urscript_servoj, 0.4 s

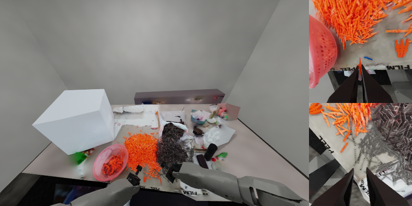R joints -34 -34 86 86 -61 -50 -17, 409 -54 89, 12 13 -98, 77 -64 1, 31. L joints 22 47 -80 -89 70 32 -51, 399 266 69, 40 27 -88, -34 -84 -41, 7. Torso joints -52. Base. Camera 151 61 1015, 83 1 -56, -1 -100 -2
servoj([-0.5911, -0.6002, 1.4970, 1.4991, -1.0579, -0.8725, -0.3009]) # right
rq_move(168) # right
servoj([0.3858, 0.8180, -1.3890, -1.5538, 1.2291, 0.5644, -0.8927]) # left
rq_move(234) # left
set_torso([-0.052])
set_base([0.000, 0.000, 0.0000])

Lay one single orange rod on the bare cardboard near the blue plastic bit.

servoj([-0.6260, -0.5414, 1.5935, 1.4351, -1.1166, -0.8168, -0.3094]) # right
rq_move(171) # right
servoj([0.3504, 0.8307, -1.3351, -1.5124, 1.1727, 0.5677, -0.8392]) # left
rq_move(252) # left
set_base([0.000, 0.000, -0.0001])
